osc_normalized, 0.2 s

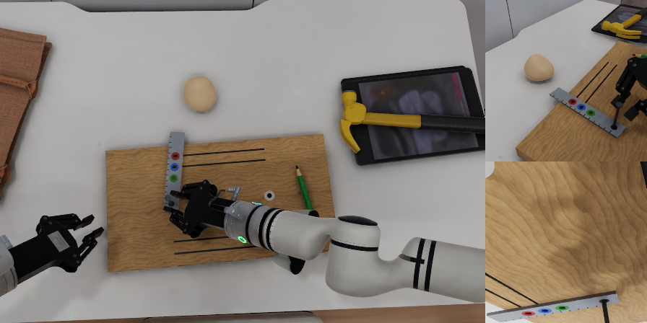R 291 89 68, 29 73 -61, -93 38 1, 23. L 249 213 104, 47 -60 -64, -79 -62 0, 19. Camera 150 13 853, 26 -4 -97, -3 -100 4

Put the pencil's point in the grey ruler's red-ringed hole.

[-0.040, -0.118, 0.089, -0.021, -0.034, 0.024, 0.25, 0.000, 0.000, 0.000, 0.000, 0.000, 0.000, 0.38]
